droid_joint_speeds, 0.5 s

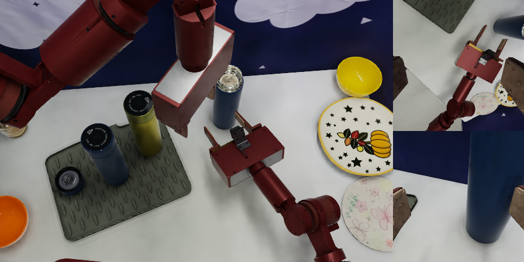R joints 111 -86 -117 -78 37 22 -25, 499 -55 110, 80 54 -26, 56 -83 0, 74. L joints -21 112 139 38 -76 -125 54, 390 0 376, 0 0 -100, 89 -45 0, 74. Camera 80 -32 962, 42 4 -91, 9 -100 0

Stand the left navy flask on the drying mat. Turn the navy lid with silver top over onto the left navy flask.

[-0.01, 0.05, 0.03, 0.03, 0.00, -0.07, 0.02, 0.00, 0.01, 0.00, 0.00, 0.01, 0.00, 0.01, 0.00, 0.00]
